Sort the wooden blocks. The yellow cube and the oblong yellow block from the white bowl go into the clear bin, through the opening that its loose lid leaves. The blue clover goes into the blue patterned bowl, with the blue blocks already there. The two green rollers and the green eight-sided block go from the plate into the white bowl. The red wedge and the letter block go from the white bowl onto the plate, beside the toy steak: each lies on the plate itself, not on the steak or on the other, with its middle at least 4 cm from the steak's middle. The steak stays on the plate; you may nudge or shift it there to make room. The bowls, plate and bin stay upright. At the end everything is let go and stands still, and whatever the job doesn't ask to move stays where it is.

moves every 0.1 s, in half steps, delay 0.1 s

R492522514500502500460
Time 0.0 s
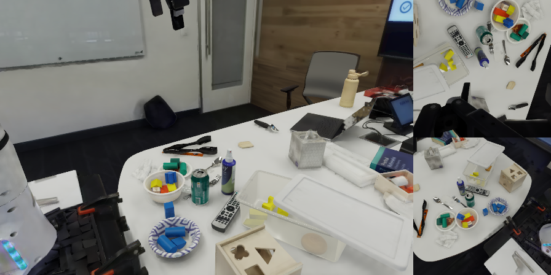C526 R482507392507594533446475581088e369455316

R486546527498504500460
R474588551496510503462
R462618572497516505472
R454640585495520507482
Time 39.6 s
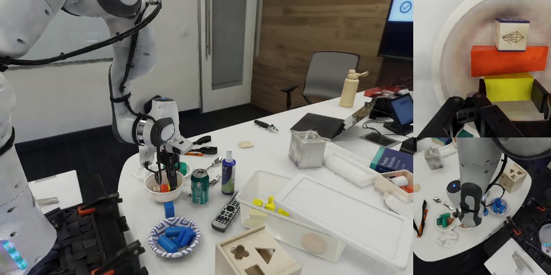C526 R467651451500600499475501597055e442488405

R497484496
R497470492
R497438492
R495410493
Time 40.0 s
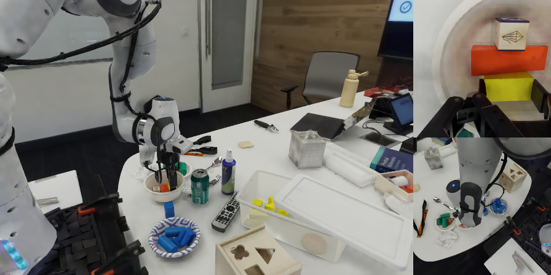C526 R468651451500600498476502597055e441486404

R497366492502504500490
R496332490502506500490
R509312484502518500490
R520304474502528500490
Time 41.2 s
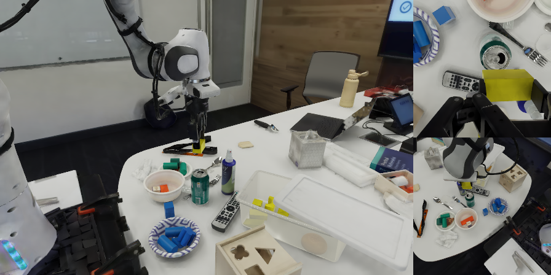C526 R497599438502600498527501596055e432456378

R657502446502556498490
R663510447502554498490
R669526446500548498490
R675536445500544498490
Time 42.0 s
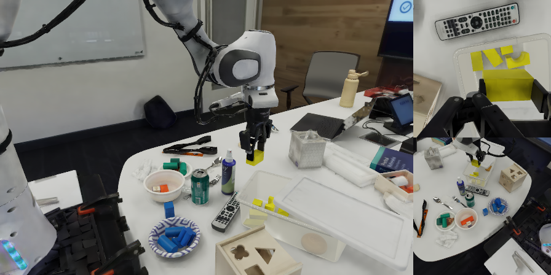C526 R537599420503600498567500574055e448466379

R571584490
R553568499
R535544504
R527526505504496499490
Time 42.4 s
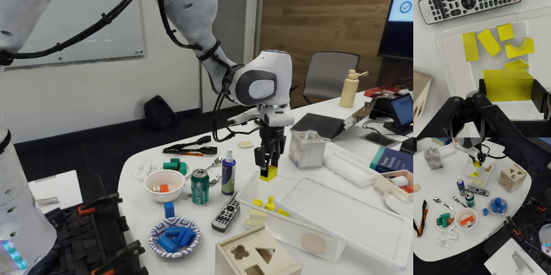C526 R549612416502600495568502573055e457477383

R521514502504496499490
R516510501504496499490
R514510498504496499490
R512512498504496499490
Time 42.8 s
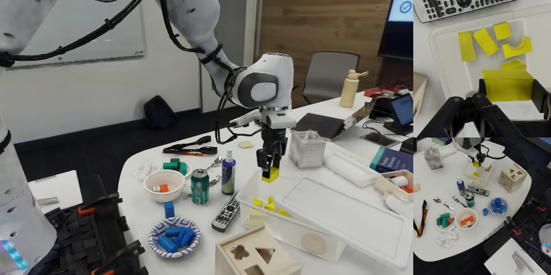C526 R550613417503600496568501573055e458479383

R511512496
R510510498
R508506501
R505504503
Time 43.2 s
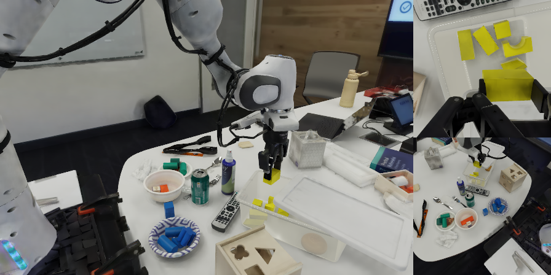C526 R551614416502600497567501574055e460480382

R501500504
hold
hold
hold
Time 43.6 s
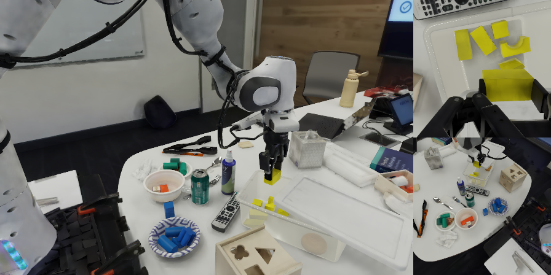C526 R552615417503600497567500574055e460481382

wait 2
R494524501500510500490
R490550502502522500490
R489586504502534498490
R489614504501542496490
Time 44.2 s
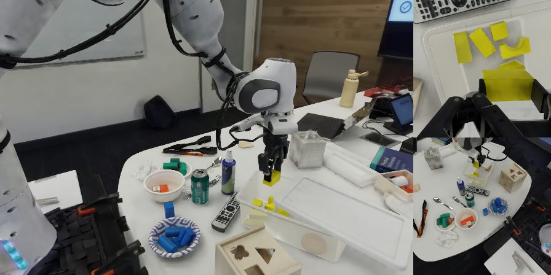C526 R551617417503600499570499571055e461482383

R492618503499532496490
R498610502498520498490
R505588505498512498490
R512568508500508498490
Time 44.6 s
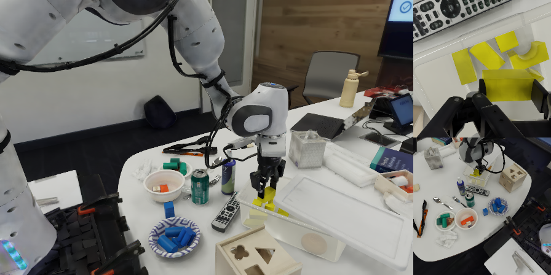C526 R549634417503600499579498561055e464491387

R512550508500506498490
R510538508
R508530509
R507526507
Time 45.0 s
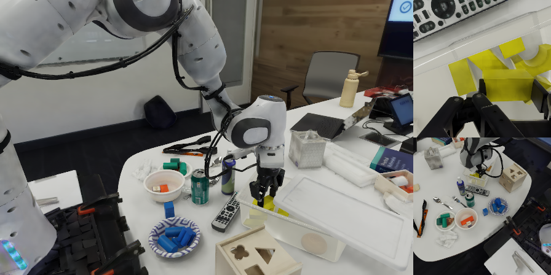C526 R549641417504600498580498561055e466497388

R503518506
R500512502
R498508502
R501504504
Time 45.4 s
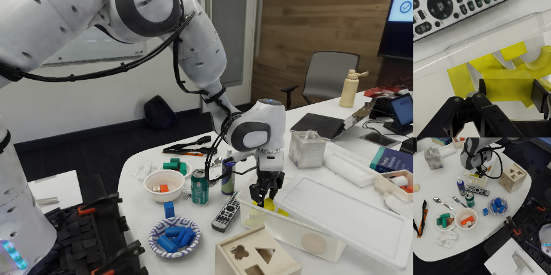C526 R549644417504600498580498561055e466499389

R501502504
R501502504
R500502502
R500502502
hold
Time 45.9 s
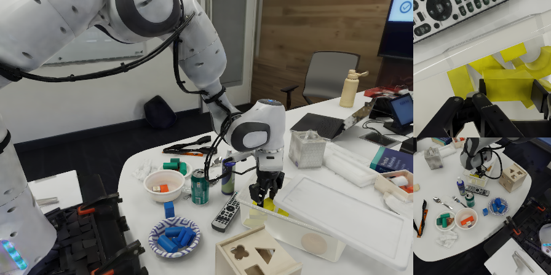C526 R549644417504600498580498560055e466499389

hold
hold
hold
hold
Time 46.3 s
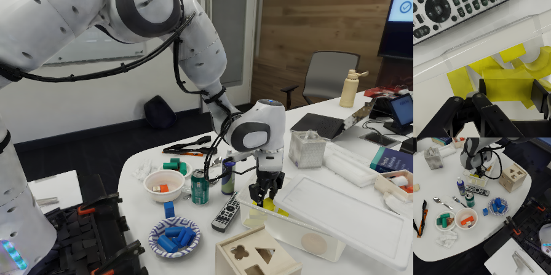C526 R549644417504600498581498559055e466499389

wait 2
R500500500500500500514
R500500500500500500513
R500500500500500500513
R500500500500500500508
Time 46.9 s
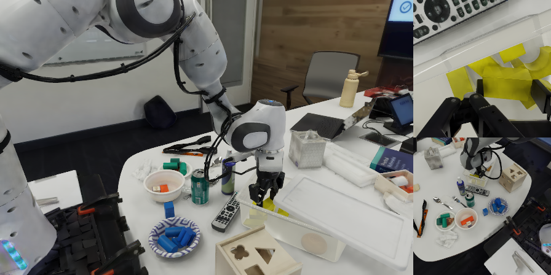C526 R549644417504600498581498559064e466500389

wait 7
R495484497
R493468497
R491434497
R487400496
R481352495
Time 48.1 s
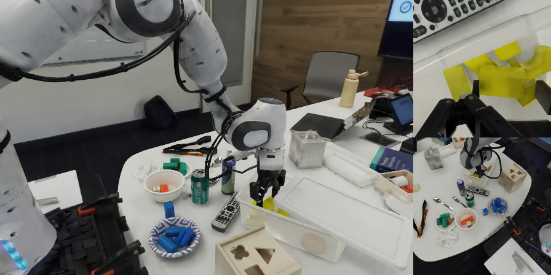C526 R550643418505600499581497559068e466499388

R468314493
R437304513497486505509
R409308534497474507509
R371350561495460509507
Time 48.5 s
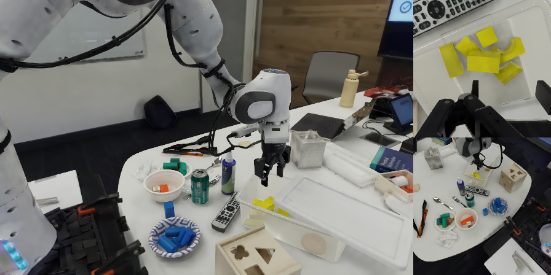C526 R552620422507600500579494561074e460485386

R349390577495450509500
R338434585495442509500
R337464589497436509500
R343480588497434509500
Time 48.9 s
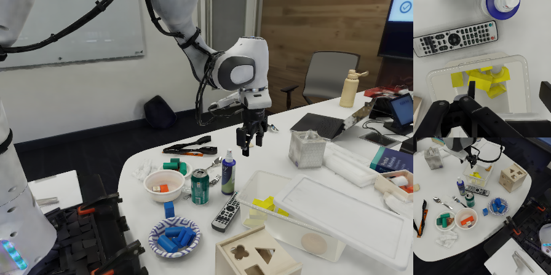C526 R538604435506600501566495575077e449472385

R353486587497432507500
R359486588497430505500
R363486589497430505500
R364494591497434505500
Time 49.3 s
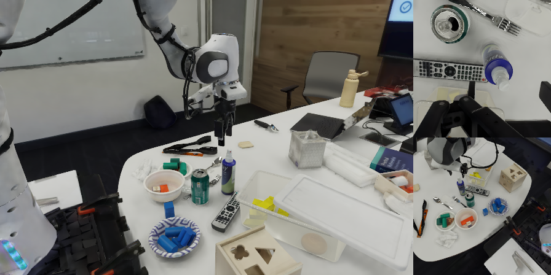C526 R517603452502600502539498592077e443469388

R364502593497436505500
R370530590496442503500
R377558588494446503500
R394596581494460503500
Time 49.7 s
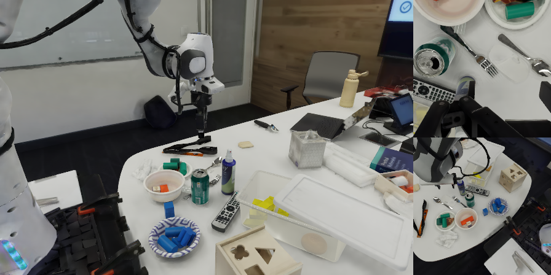C526 R494604471500600502506498600077e438470393

R411626581496472501500
R438628566498484500500
R458618552498490498500
R478588536
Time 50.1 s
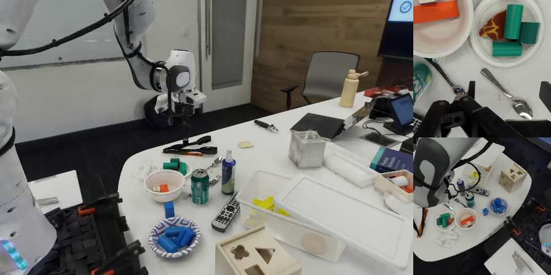C526 R479620482498600501492499600077e436478402

R491562528
R499532518
R502514510
R503504506
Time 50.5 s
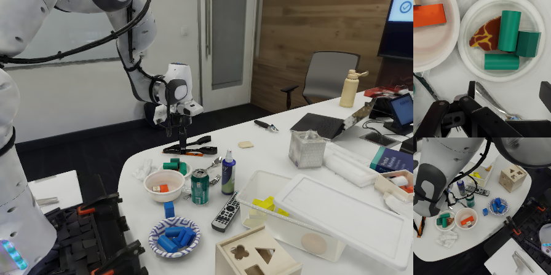C526 R476630485498600501491499600077e437486407

hold
hold
hold
R499502496
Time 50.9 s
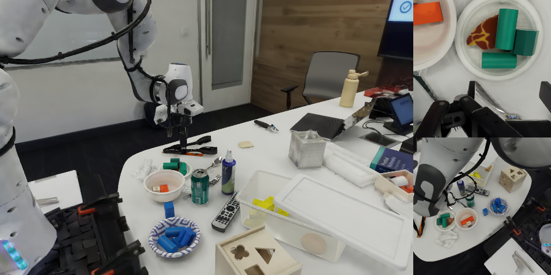C526 R476630486498600501491499600077e437487407

R499502496
R501500496
hold
hold
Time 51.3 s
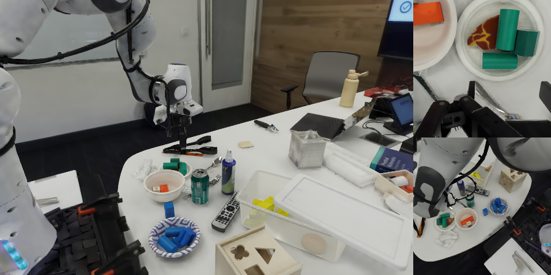C526 R476630486499600500490500600077e436487408

hold
hold
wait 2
R496530503
R497560507500496500500
